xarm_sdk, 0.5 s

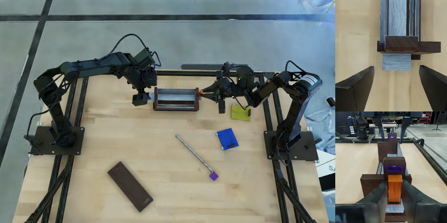R 206 -128 99, 1 98 -21, 100 0 1, 15. L 204 115 100, 0 -37 -93, -100 -1 1, 54. Camera -311 15 1023, 42 1 -91, 2 -100 0
right.set_servo_cartesian([205.9, -128.0, 99.0, 176.2, -78.0, 93.6])
right.set_gripper_position(163)
left.set_servo_cartesian([203.9, 114.9, 99.8, 179.6, -21.5, -89.5])
left.set_gripper_position(574)

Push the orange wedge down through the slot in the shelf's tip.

right.set_servo_cartesian([205.8, -126.4, 90.0, 176.7, -77.2, 93.1])
right.set_gripper_position(0)
left.set_servo_cartesian([203.9, 114.9, 99.8, 179.6, -21.4, -89.5])
left.set_gripper_position(578)
